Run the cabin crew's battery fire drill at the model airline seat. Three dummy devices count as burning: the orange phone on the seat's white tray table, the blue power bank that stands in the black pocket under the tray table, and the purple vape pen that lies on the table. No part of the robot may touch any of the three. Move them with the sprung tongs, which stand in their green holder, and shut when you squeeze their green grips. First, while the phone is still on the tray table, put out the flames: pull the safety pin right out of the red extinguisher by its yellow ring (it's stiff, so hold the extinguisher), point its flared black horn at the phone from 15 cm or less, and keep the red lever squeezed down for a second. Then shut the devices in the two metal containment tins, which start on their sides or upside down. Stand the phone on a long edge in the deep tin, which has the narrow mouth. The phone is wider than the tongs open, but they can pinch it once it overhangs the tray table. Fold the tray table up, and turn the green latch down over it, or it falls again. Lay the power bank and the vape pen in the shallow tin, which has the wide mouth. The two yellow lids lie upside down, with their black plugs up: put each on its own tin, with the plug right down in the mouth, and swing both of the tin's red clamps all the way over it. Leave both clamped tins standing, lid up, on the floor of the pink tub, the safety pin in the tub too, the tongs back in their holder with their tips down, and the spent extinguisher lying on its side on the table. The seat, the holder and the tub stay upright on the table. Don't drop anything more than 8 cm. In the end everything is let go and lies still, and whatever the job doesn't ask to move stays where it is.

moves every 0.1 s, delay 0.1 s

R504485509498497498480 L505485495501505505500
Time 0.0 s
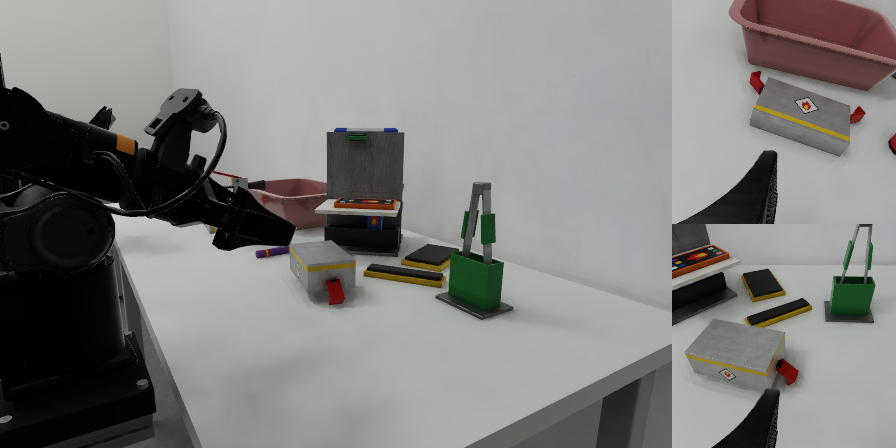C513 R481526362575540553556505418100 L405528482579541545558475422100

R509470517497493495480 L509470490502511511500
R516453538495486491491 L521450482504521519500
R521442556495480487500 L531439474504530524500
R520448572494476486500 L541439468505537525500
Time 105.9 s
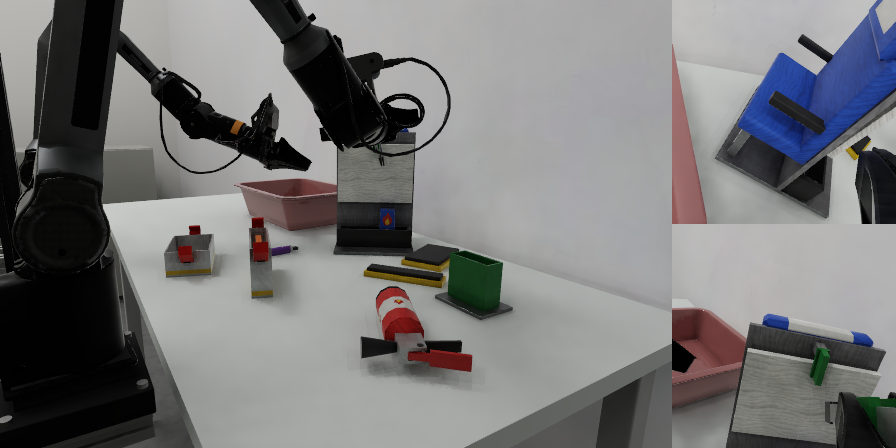C513 R519505433518508598597480484020 L488522470592539498520449416000

R554564512482496516490 L441524565483466521500
R543559514484497514490 L430527549477467522500
R533554515487498511490 L423529536473468522500
R517544516492499506490 L421527513466472521500
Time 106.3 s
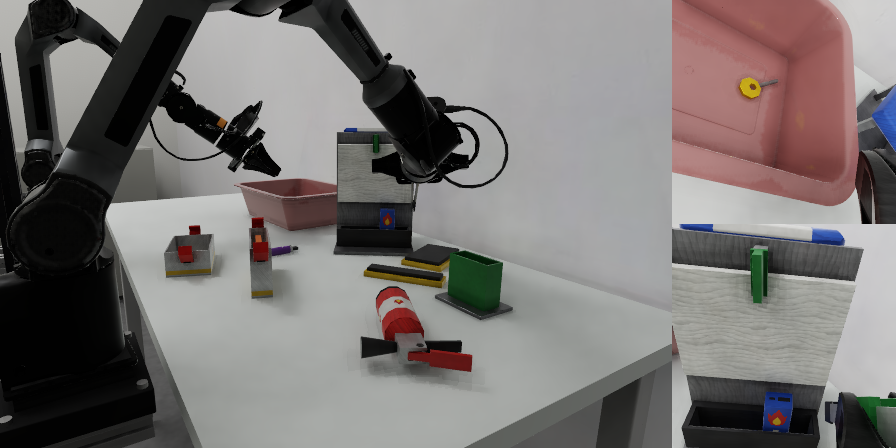C513 R536524437511526596599494490020 L469529491576561521560445442000

R506536517495500503490 L421524495461473518500
R496523512497500502490 L431515469456480513500
R489513509 L439507453453483508500
R488506506499502500490 L454490438451489501500
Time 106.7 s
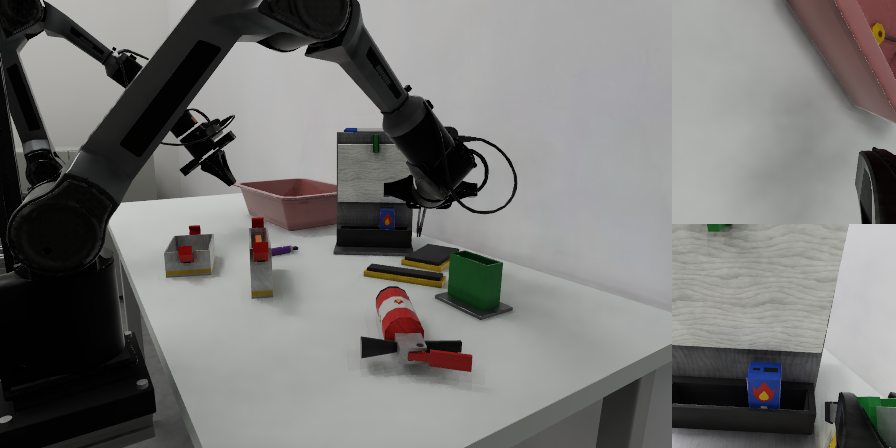C513 R539534440509532594600497491020 L444534490557581510582444490000

R488505504499503500490 L466477430450492494500
R489503503499504500490 L479465432455497489500
R490501503500504500490 L488459438461500485500
R489501503500503500490 L494464454472502486500
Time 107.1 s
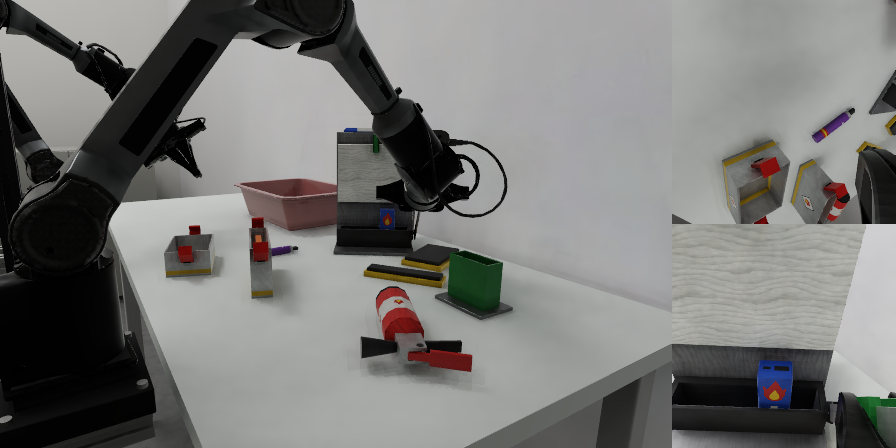C513 R537535441512532594599497488020 L434525470563574475577444530000

R488501503500502501490 L496470466480502488500
R486501503499502501490 L497483480488502493500
R485501503499502501490 L498492489494502497500
R484502504 L498498494497501499500
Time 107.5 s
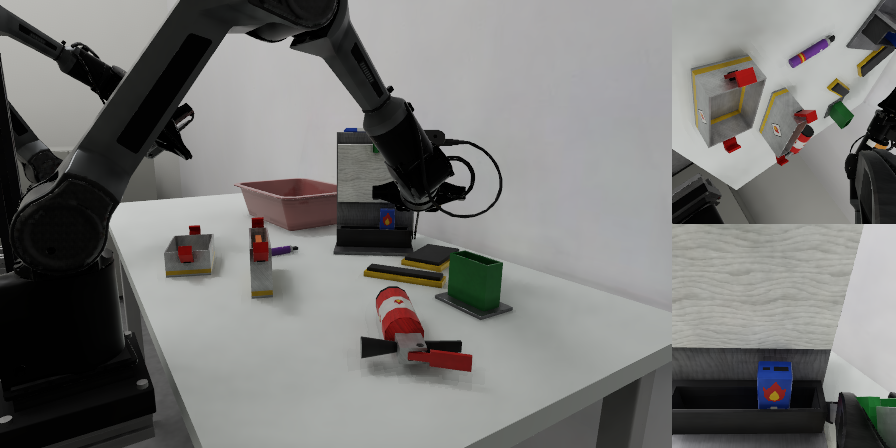C513 R536535440516531593599497484020 L433515461571559462570442541000

R482502505500501501490 L499500495
R481502505500501501490 L499500495
R480503506 L499500496
R479503507499500502490 L499500497
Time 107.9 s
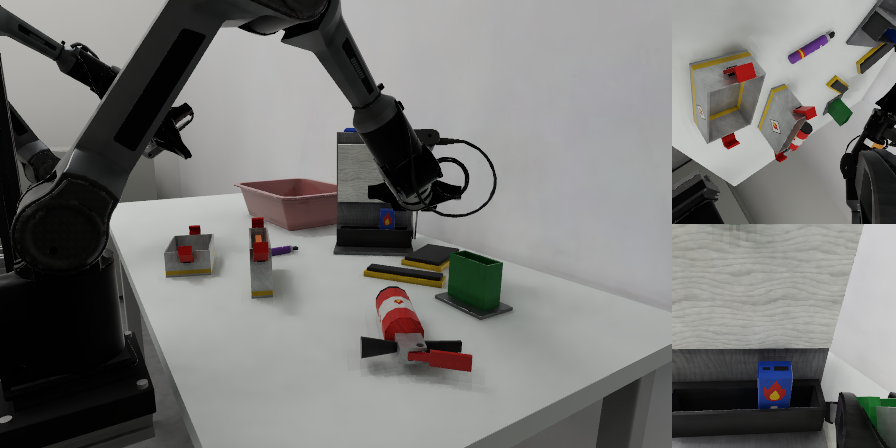C513 R535534439521531593598495479020 L433515461571558461570443542000

R479503507 L499500497
R479503507 L499500498
R480503507500497502490
R480504507500497502490
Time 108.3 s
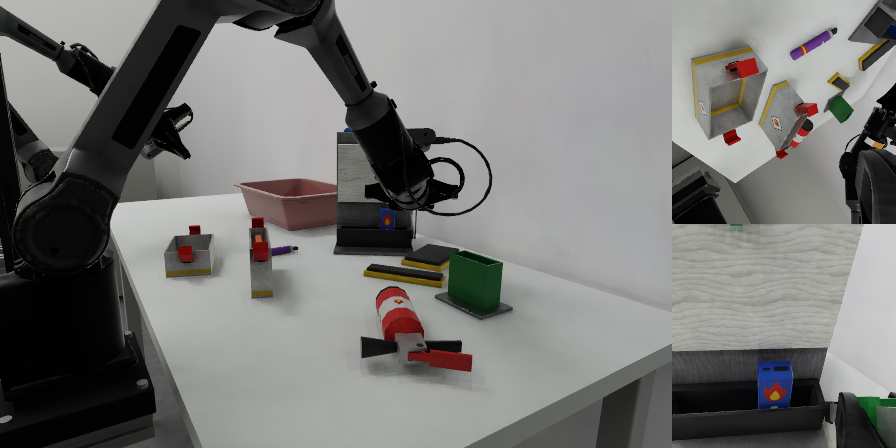C513 R535534439524532592597495476020 L432515460571558460570443542000

R480504508500496502490
R481504508500496503490
R481503508500496503490
R482503507500496503490
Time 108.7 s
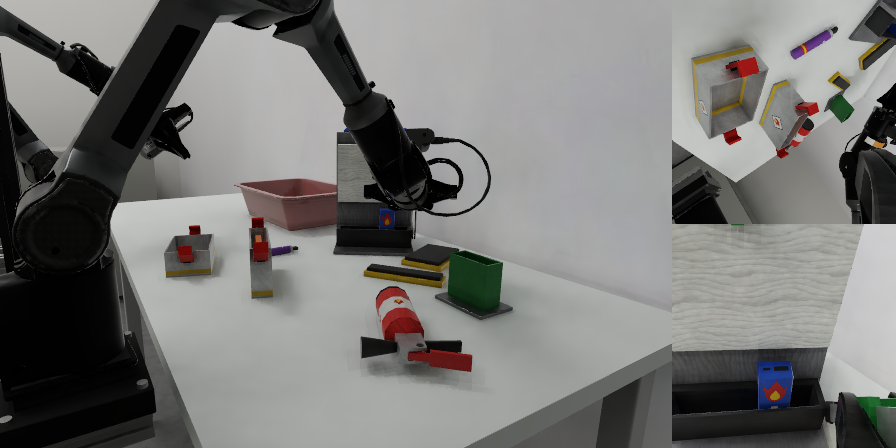C513 R534534439524531592597495476020 L432515460571558460570443542000

R484503507500496502490
R488503506500497502490
R492502504
R496501502
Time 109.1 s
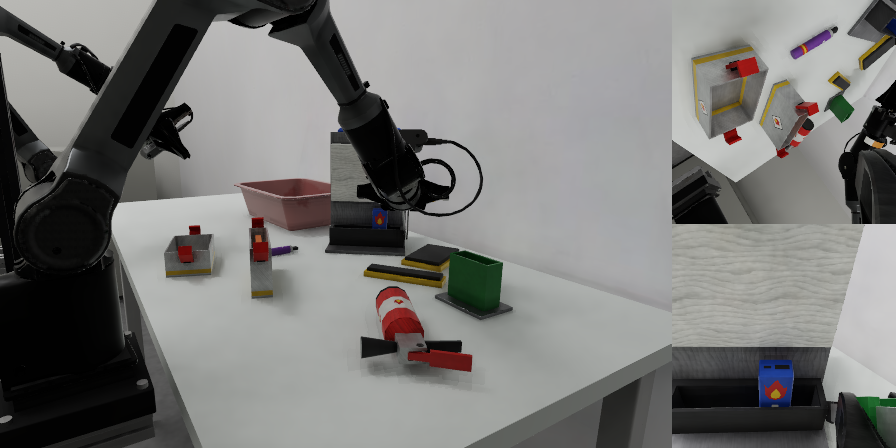C513 R531535441522532592597497478020 L432515460571558460570443542000

hold
hold
hold
R504495495
R508490491
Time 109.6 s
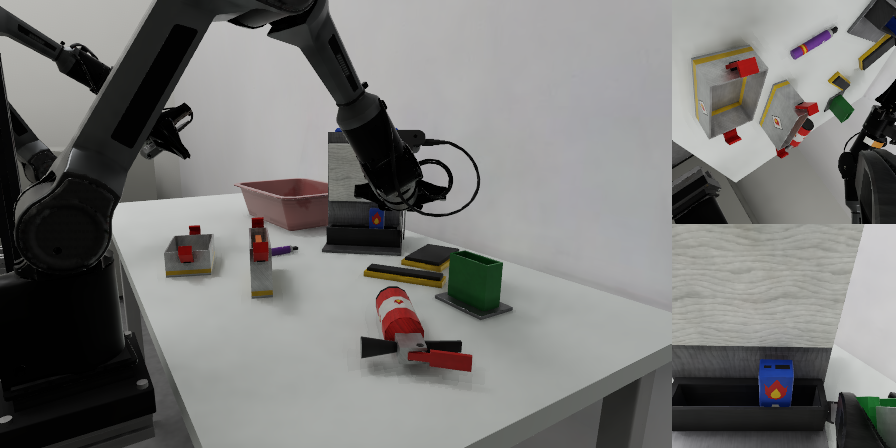C513 R530535441521532592598497479020 L432515460571558460570443542000

R504478482499499499490
R500465474498500497490
R487459480504498494490
R476460490510497493490
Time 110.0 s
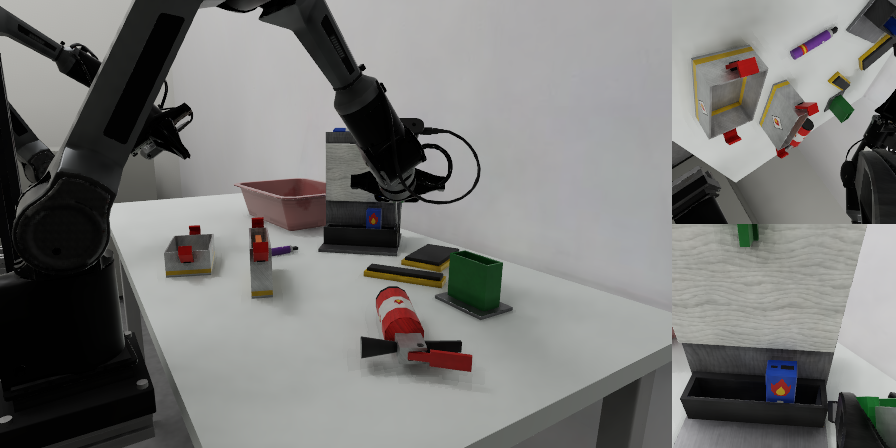C513 R526529437516533593599498484020 L432515460571558460570443542000

R483474498510501495490
R492485503508506499490
R507491500504508499490
R517494496502509498490
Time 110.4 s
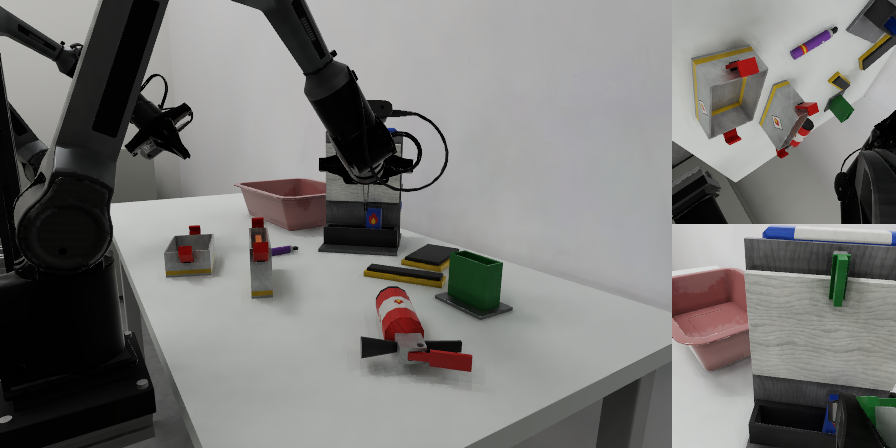C513 R513522440508523597600500491020 L432515460571558460570443542000

R523494493501508497490
R524494491500508497490
R524495491500508497490
R524495491500508497490
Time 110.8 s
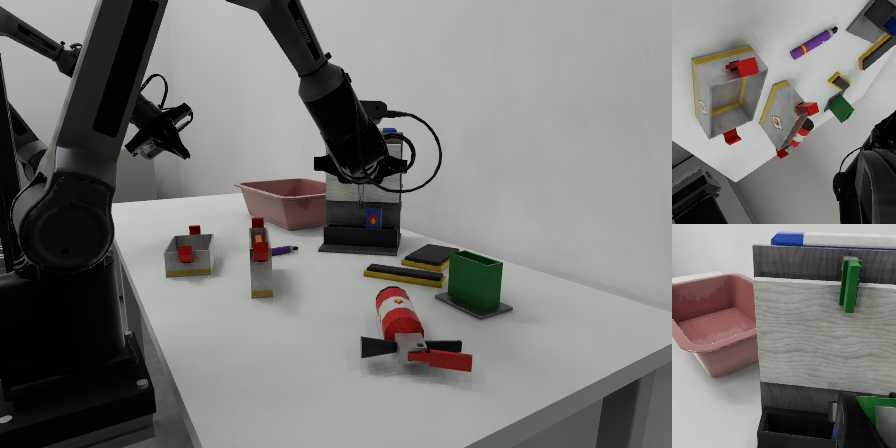C513 R512522440509522597600500491020 L432515460571558460570443542000

R521496492499507497490
R516497494499505497490
R509498497499503498490
R504499500
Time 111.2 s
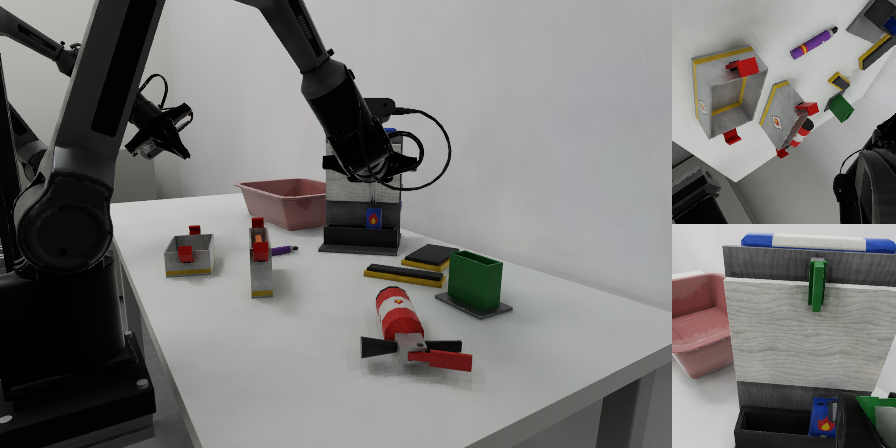C513 R517521438515522596599498485020 L432515460571558460570443542000

R502499501
hold
hold
hold
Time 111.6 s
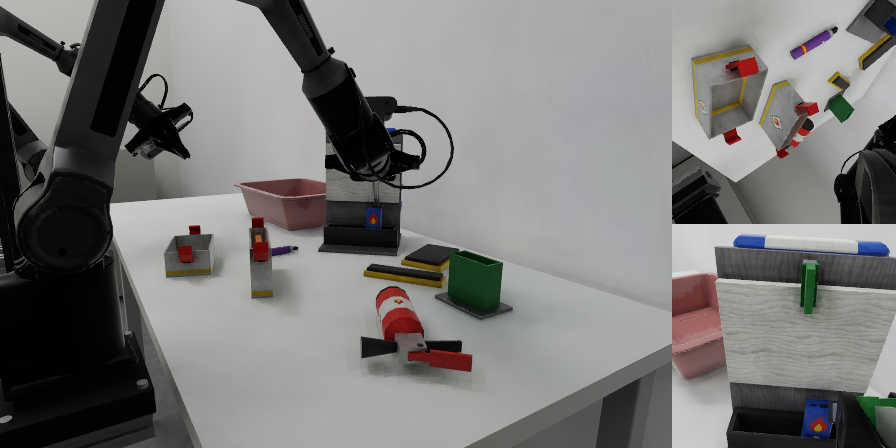C513 R518521438516522596599497484020 L432515460571558460570443542000

hold
R499500500500500500515
R499500500500500500515
R499501500500500500510
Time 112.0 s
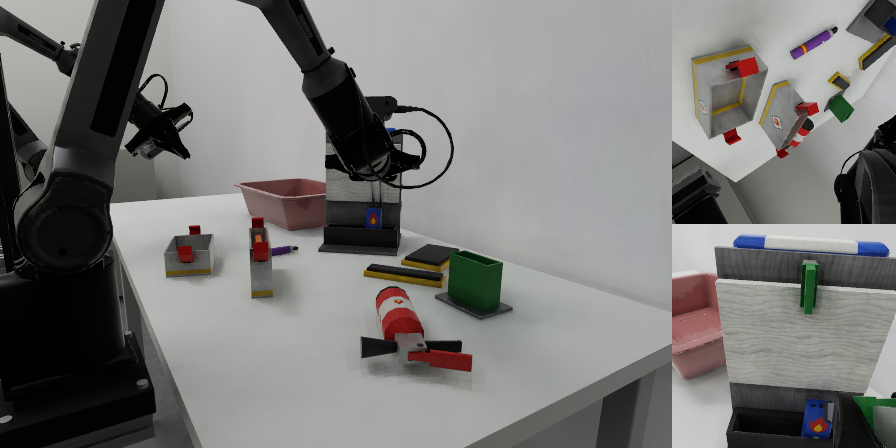C513 R518521438516522596599497484029 L432515460571558460570443542000

hold
hold
hold
R497503501500501501500
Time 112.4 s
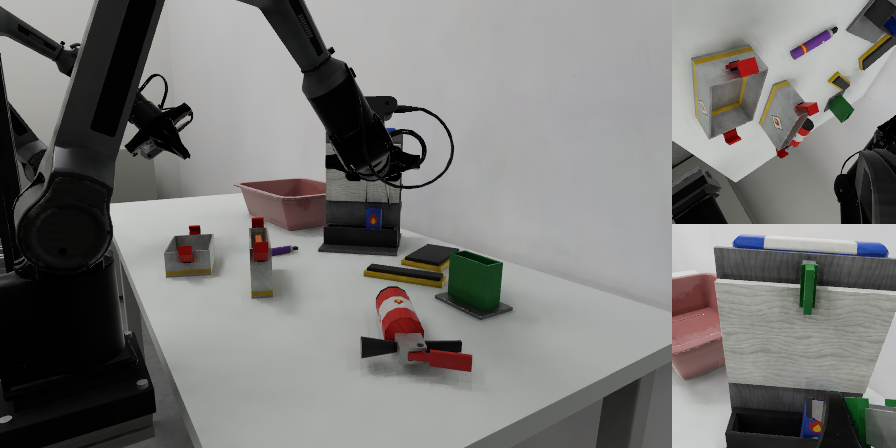C513 R518520438516522596599497484035 L432515460571558460570443542000

R495505503500502501500
R494508504500503501500
R493510507499503501500
R496513509
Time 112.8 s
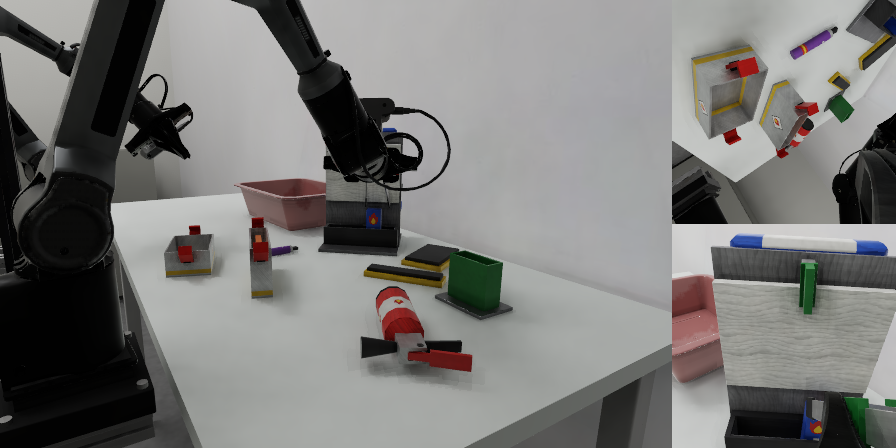C513 R517521439519522596598497481035 L432515460571558460570443542000

R499516510
R500518510
R501517511
R501512508
